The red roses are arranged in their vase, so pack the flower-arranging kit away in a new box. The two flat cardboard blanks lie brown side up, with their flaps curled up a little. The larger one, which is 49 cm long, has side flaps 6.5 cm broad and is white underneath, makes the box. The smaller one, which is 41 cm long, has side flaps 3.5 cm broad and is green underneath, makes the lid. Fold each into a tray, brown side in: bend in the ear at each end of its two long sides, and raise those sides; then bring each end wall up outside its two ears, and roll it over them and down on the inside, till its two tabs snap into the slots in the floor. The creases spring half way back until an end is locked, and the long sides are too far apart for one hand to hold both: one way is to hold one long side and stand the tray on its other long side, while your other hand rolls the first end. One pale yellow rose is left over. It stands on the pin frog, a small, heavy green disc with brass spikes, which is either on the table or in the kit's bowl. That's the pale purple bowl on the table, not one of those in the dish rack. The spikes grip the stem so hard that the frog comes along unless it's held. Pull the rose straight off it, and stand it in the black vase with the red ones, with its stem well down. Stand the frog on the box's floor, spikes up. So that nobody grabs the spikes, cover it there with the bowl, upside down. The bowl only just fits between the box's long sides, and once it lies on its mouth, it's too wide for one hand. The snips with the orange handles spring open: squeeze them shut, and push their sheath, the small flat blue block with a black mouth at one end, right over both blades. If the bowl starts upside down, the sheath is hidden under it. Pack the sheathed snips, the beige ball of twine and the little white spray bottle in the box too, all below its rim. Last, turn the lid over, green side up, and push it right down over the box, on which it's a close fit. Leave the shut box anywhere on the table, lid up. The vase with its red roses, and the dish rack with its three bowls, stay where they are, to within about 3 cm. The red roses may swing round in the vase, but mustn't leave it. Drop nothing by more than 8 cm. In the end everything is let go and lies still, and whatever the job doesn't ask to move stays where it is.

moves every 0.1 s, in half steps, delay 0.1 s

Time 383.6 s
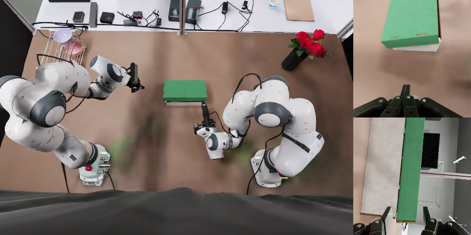C571 R539782372483507598489401505052e586664323 L443775396553585503504500400000e382640314

R555382476505498503500
R544398483505496503500
R534422492505496503500
R524446498
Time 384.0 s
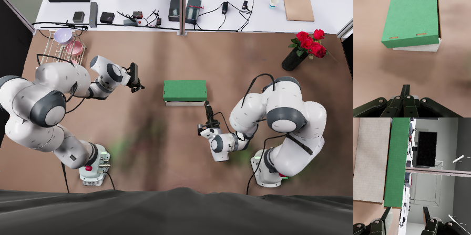C571 R543773368482506598489401505052e592656316 L443775396553585503504500400000e382640314

R519466499
R514478499
R510480499
R510478499
